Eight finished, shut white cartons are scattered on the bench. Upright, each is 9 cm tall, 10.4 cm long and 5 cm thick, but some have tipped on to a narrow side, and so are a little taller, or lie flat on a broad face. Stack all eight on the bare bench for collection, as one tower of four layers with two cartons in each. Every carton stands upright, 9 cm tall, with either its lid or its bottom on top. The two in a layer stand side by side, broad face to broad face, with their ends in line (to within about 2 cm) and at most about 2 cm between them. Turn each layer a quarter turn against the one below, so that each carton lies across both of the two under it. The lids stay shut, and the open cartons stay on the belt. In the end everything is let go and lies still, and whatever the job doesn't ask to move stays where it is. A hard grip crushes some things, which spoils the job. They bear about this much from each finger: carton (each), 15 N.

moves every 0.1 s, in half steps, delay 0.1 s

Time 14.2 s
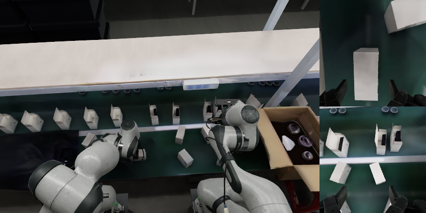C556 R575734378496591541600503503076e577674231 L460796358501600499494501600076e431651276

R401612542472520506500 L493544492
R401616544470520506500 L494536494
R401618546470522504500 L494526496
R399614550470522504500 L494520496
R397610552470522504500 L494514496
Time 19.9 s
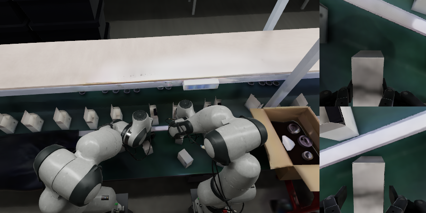C556 R532804394500600499596500472076e563655318 L475791369500600500592500538049e429651289

R506502500502502500472 L534546532498550498500
R506502498502502500472 L528544526500532496500
R506502498500502500476 L521532521500518496500
R504502496500500500485 L515520517502510498500
R502502496500500500494 L513510517504506498500
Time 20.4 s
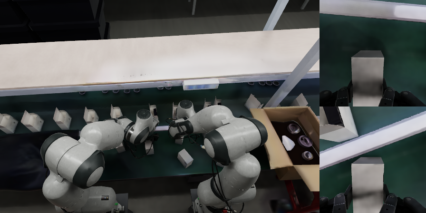C556 R532804394500600500596500471052e563655318 L478797372500600498599500514049e428653300

L513506517504506498500
L511504515504504498500
L511506515
R502494496 L509506511
R502488496 L507506508
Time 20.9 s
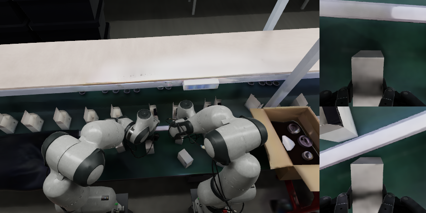C556 R532804394500600500596500471049e564655318 L479797373500600499599500512049e428653301

R502474498 L504504504
R502458496
R502436496
R502420494
R500424492
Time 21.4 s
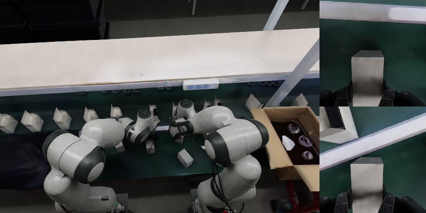C556 R533801395500600501596500471049e564654316 L480798374501600499599499511049e428654303

R497432490
R495454490
R493470488
R491482487496498502500
R491486487494498502500
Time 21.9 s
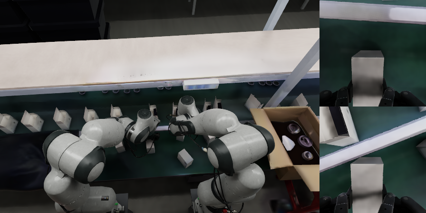C556 R534793396501600502595500470049e565652309 L480798374501600499599499511049e428654303

R491486487494498502500
R491486487496498502500
R491486491
R492488496
R494492498
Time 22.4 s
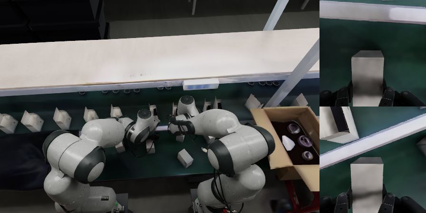C556 R533792394501600501596500470049e565652308 L480798374501600499599499511049e428654303

R498496500
hold
hold
hold
hold
hold
L498502496
L498502496
L498502496
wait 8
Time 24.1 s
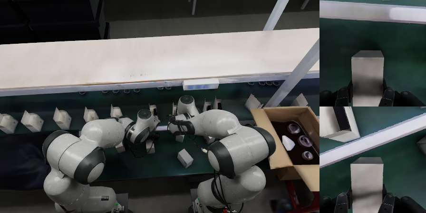C556 R533792393500600500596500471049e565651307 L480798374501600499599499511049e428653302

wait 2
L500504500
L500508502
L500514502
L502520502
L504524502
L506530504
L508534504
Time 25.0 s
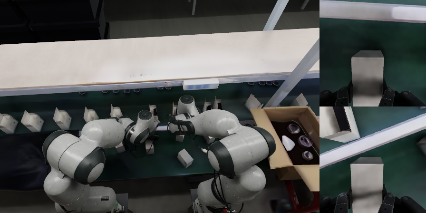C556 R533791394500600500596500471049e565651307 L479799374499600500599501511049e428654303

L510536507
L510534507
L510532507
L510526507
L510522507
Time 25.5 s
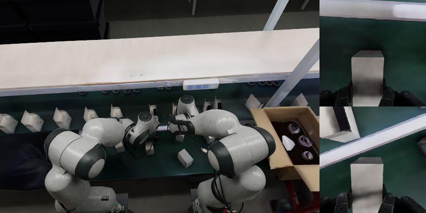C556 R533792394500600500596500471049e565652307 L479802373499600500599501511049e428654306

L509518509
L509516509
L509516509
L509514509
L510514507
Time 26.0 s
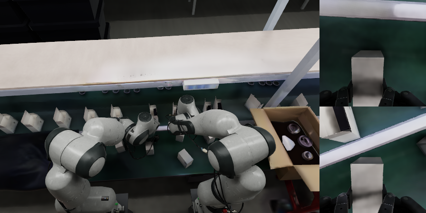C556 R533792394500600500596500471049e565652307 L479803374499600500599500511049e428655307

L508510506
L508506506500500498520
L506502506500500500520
L504500504500500500516
L502498500500500500507
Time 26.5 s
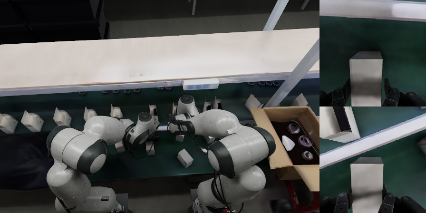C556 R533792394500600500596500471049e565652307 L480805374501600500599499511064e428656309

L498484498
L496472498
L494448496
L490428493
L456424493498498502500
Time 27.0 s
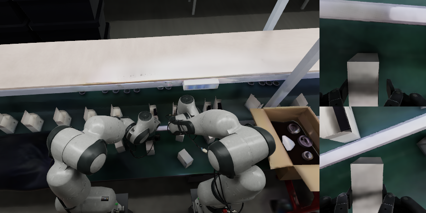C556 R533792394500600500596500471049e565652307 L481803376502600500599498512068e427656308

L420428493500494504500
L376440494500490504508
L344450492500486504508
L328458489498484504506
L324460487498482502500
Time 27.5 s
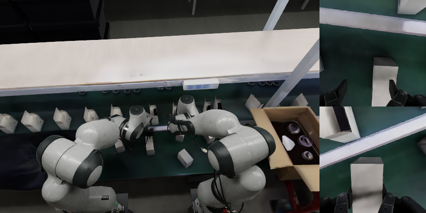C556 R533792394500600500596500471049e565652307 L467794379501600500598499519076e426652297

R488500493500494500500 L333460484498482502500
R477498487500490500500 L339460482500484502500
R442496466500474500500 L357470481500486500500
R411494446500462500500 L371480480498486500500
R384494431500454500500 L401500478498490500500
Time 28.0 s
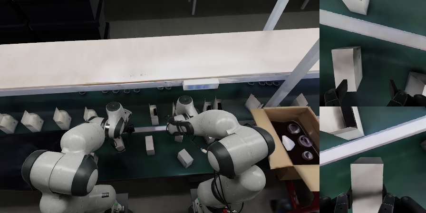C556 R529792392500600500597500477049e564652306 L437789382499600501595500531076e423650288

R373494420500450500500 L427518475498494498500
R380502424500454500500 L457524477
R394512433500460500500 L475526480
R417524453500472500500 L487520485
R436534468500480500500 L491514489
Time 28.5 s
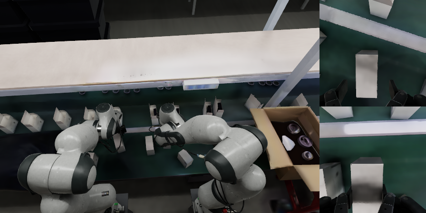C556 R506792380500600501600500505049e560652305 L427791380499600500594500535076e422650288

R457534485500488500500 L493510490
R468530494 L491506491
R478518499 L491504491
R484508501 L491504491
R488502501 L493504492
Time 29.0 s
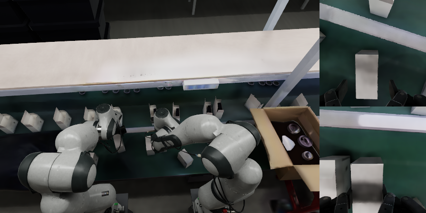C556 R500797377500600501599500513049e557653309 L426792380500600500594500535076e421650289

R490498499 L497502492
R492498500 L500500494
R492498498 L504498496
R492498498 L504496498
R494500498 L502494498
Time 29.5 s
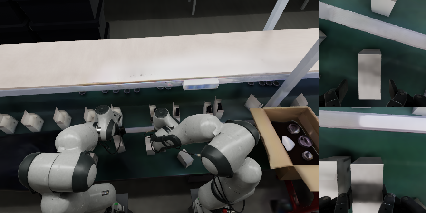C556 R499797377500600501599500512049e557653310 L425793379500600500594500534076e422650289

L500494500
L500494500
L500496498
hold
hold
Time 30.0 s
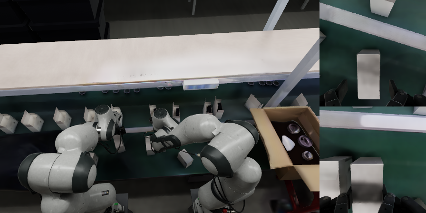C556 R498797377500600501599500512049e557653310 L426792379500600501594500534076e422650288

hold
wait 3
R498502500 L500510500
R496504498 L500522500
R490510497 L500538500
R484516497 L502552502
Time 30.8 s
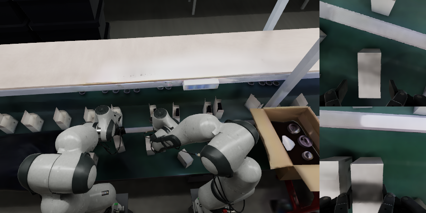C556 R498798377500600501599500512049e557654311 L425793378500600500594500534076e422650289

R482520497 L502560504
R482524497 L500562506
R484526499 L499554510
R488526501 L497546510
R490522501 L499538512
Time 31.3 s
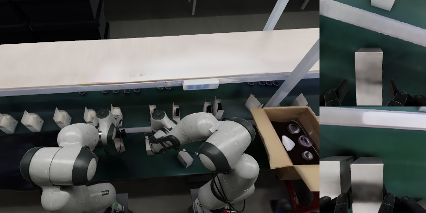C556 R496801376501600500599499512049e555655314 L426800377501600500594499534076e420651294

R490520501 L499530512
R492514503 L499524512
R494510504 L499518512
R496506504 L497514512
R496504504 L497512512
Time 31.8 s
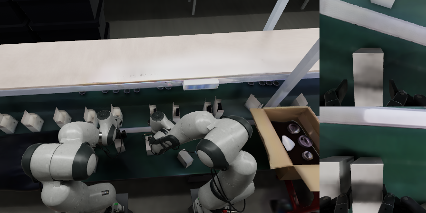C556 R495804376501600500599499512049e554656316 L426803377501600500594499533076e419651298

R498502504 L497514512500498502472
R498502504 L499514510500498502472
L501512510498498502476
L501506508498498500485
L502502506500500500495
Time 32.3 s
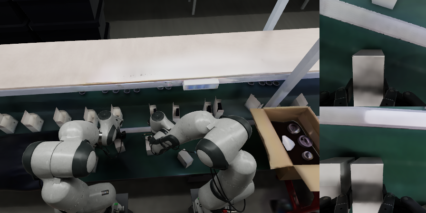C556 R495804376500600501599500512049e554656317 L426805378500600500594500534051e419652300

hold
R500502498500500500506
R500502498500500500506
L498494502
L498488502
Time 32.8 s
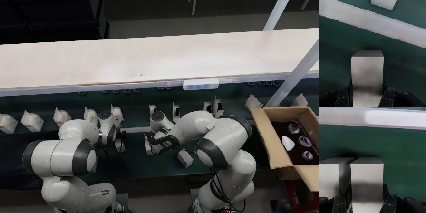C556 R495804376500600501599500512055e554656317 L426805379500600500594500534048e418652300

R502486498 L498472500
R502474500 L498458498
R502450500 L498440494
R502426498 L499422490
R517402491496504500500 L501424486
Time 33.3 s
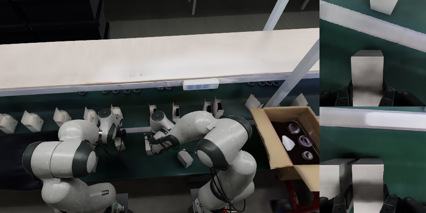C556 R494803377500600502599500512055e555656315 L425802381499600501594500535048e419652299

R531386484494506500500 L503432484
R574396473492510500521 L507452480
R614412465492512500521 L509470479
R651442457492516501519 L511482479
R671466451492518501510 L513486479496502496500
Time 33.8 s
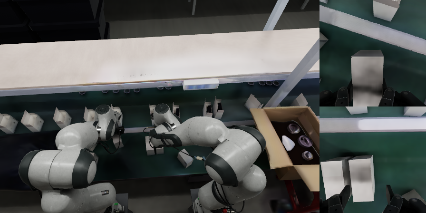C556 R502788377499600499600501505071e560651301 L424794381498600502593501536048e421650291

R676480445490518501500 L513488479496502496500
R672486443490518501500 L513488479496502496500
R666488442492516503500 L511488483
R660486444492516505500 L507490486
R658486444492518505500 L501492490
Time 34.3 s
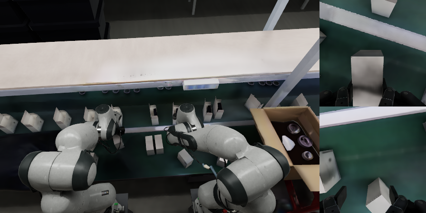C556 R533786372499600495600500491077e568650286 L426793380500600500594500535048e421650290

R656486444492518505500 L498498494
R656486446492516503500 L496500498
R658488448492516501500
R658488448492516501500 L500504502
R655488450492516501500 L500504504
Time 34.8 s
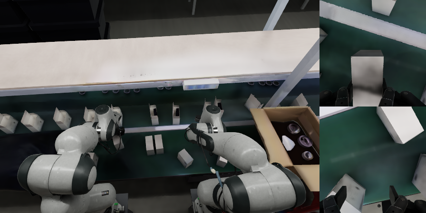C556 R562785365496599490597501478077e572651275 L425792378500600500594500535048e422650287

R651490449492514501500 L502504504
R649490451492514501500 L502504504
R633500454492514501500 L502502504
R619506457492512501500 L502502504
R590520466492508501500 L502502504
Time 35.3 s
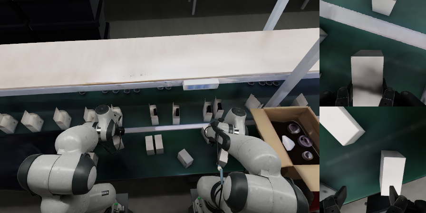C556 R590786359495599487594500466077e572651272 L425792378500600500594500535048e422650287

R568532472492504501500 L502502504
R541534485494500502500 L502502504
R526532494 L500502504
R516520499 L500502504
R514510499 L500502504
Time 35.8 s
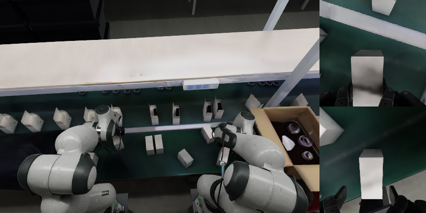C556 R599791355494599484592499462077e573650277 L426792378500600500594500535048e422650287

R514502501 L500502504
R514496501 L500500504
R512496501
R512496501
R510496501
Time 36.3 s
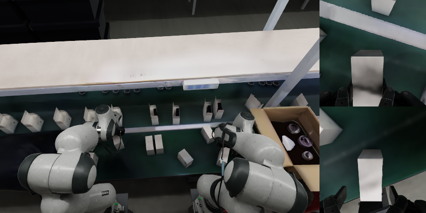C556 R600792355494599484593499462077e573650279 L426792379500600500594500535048e422650288

R506498500
hold
hold
hold
hold
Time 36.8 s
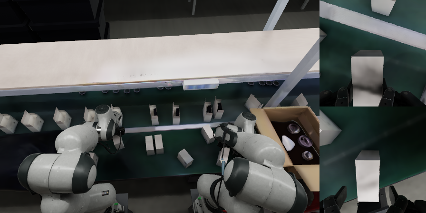C556 R601792355494599484593500463077e573650279 L426792379500600500594500535048e422650288

hold
hold
hold
hold
R498510498 L508494500500512500500
R498520498 L516488501500522500500
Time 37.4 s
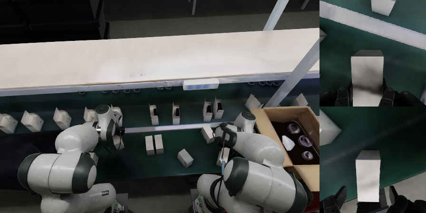C556 R601792355494599484593499464077e573650280 L426792379500600500594500534048e422650288

R496536496 L534470502500546500500
R496548496 L550456501500568500500
R496554496 L562440498500584502500
R494554494502504502500 L568430494498590502500
R494546494 L569424490498594502500
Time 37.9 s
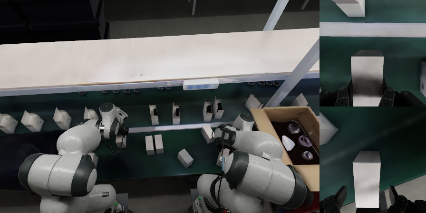C556 R601797354495598483593499464077e575650285 L433788381500600501600500501048e423650286

R492538494 L567424488498596502500
R494528496 L565426488498596500500
R494522496 L565430488496596500500
R494514498 L573434489496596500500
R492510498 L579440491496596502500
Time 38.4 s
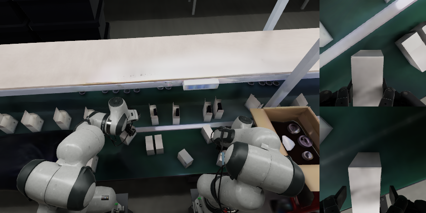C556 R601803354494598482593498463077e576649292 L447776381500600502582501443048e423650280

R492506498 L595454494496594502500
R492504498 L603466494496592502500
R492504498504502502472 L610490499496580502500
R492506498504502502472 L614512503494568504500
R494504498504500500475 L608528507494554504500
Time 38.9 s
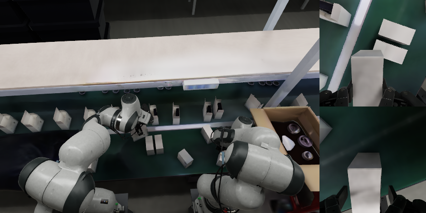C556 R601803354494598482593499462069e576650292 L466769381501600503540502408048e424650280

R494504498504500500485 L603538512494546504500
R494500500502498500494 L587536515494536504500
R494498500 L575532517496530504500
R496498500 L555522515498522502500
L539516512498516502500
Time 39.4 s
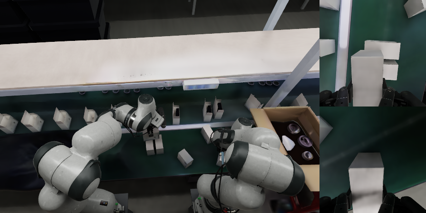C556 R600804354494598484593500462049e577650292 L483774382501600501516501401048e427651291

R500492500 L521508509500512502500
R500486500 L510502507500508502500
R500470500 L504500504500506502500
R500456498
R500440496
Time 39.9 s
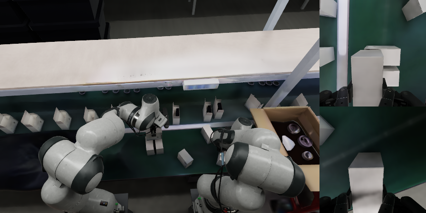C556 R600803354494599485593500463049e576650290 L486776383501600500512500401048e428652296

R500426494
R502432494
R504440494
R508458495
R508474495
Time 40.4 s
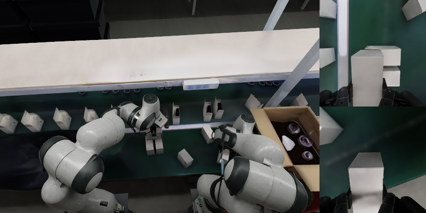C556 R599794354493599486593502463049e574650279 L487776383500600501510500401048e428652296

R510486493494502498500
R510490493494502498500 L496498498
R510492493492502498500 L496498498
R510492493492502498500 L496498498
R512492495494502498500
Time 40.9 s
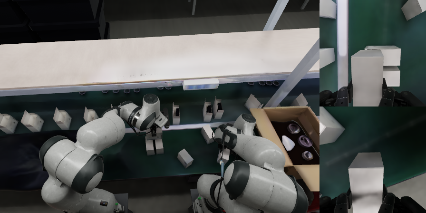C556 R599792354492599486593502463049e573650277 L487776383500600500510500401048e428652296

R512492499
R512496499
R506498500
hold
hold
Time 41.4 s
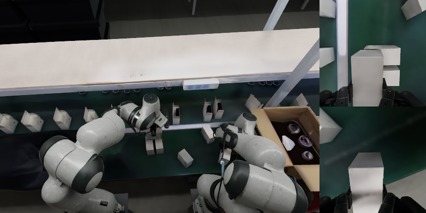C556 R600791353493599484592500462049e573650277 L487776383500600500510500401048e428652296

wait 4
L500502500
L498506500
L498512500
L498518500
L498524498
L498530498
L498532500
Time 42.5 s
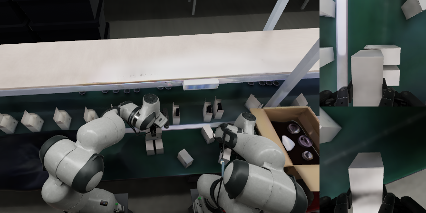C556 R600791353493598484592500462049e573650277 L486777383499600499510499401048e428652297

L500534502
L502532504
L504530504
L504524504
L504520504
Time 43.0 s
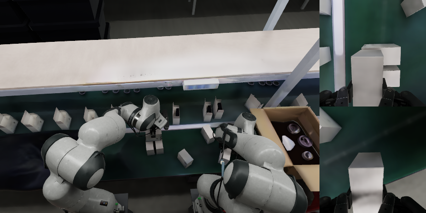C556 R600791353493598484592500462049e573650277 L486780383499600498509498400048e429653299

L504516504
L504514504
L504514504
L504514504
L502512502
